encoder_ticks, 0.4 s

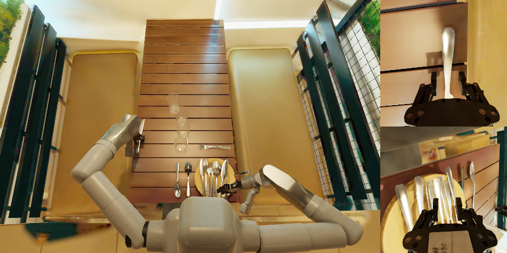R joints 94 84 -119 -129 -18 -47 30, 187 -115 110, -20 69 -69, 11 72 69, 26. L joints -100 45 129 -69 47 -61 -21, 469 363 23, 0 0 -100, 6 100 0, 34. Camera 68 54 1231, 39 0 -92, 4 -100 1
3116,3008,697,577,1841,1510,2387,26,913,2560,3521,1266,2583,1355,1810,34

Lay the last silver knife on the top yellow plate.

3116,3008,697,577,1841,1510,2387,26,924,2558,3520,1271,2591,1362,1817,34
